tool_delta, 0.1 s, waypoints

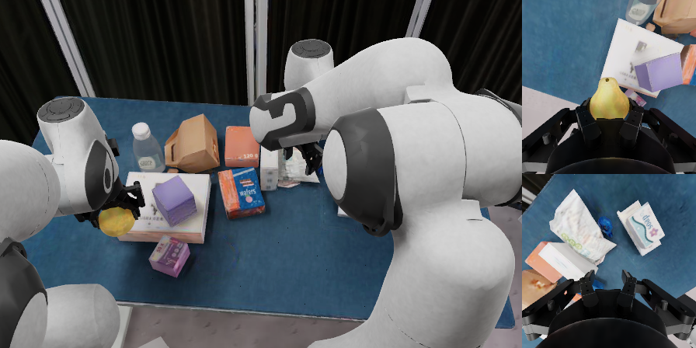R 83 876 668, 0 100 0, 71 0 -70, 56. L -305 856 506, 1 100 0, 96 -1 28, 67. Camera 1007, 0 81 59, 100 1 0

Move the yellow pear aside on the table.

R465464500500500522487 L524455510500500497478
